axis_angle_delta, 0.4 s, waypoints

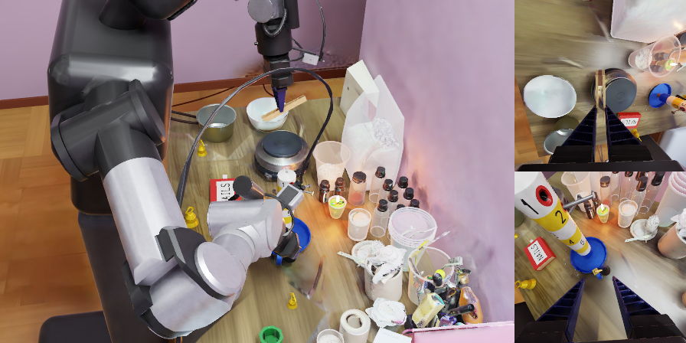R 282 -115 104, 35 54 -77, 71 -68 -15, 53. L 354 307 142, 13 -21 -97, 9 -97 23, 17. Camera 104 -983 1110, 11 73 -67, 99 -14 0

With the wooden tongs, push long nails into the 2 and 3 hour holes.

right position: 0.6 -2.6 -0.9; rotation: -0.64 0.63 -0.44 22.2; gripper: 3.8
left position: -0.7 8.9 -2.4; rotation: 0.65 0.20 0.73 15.1; gripper: 1.4
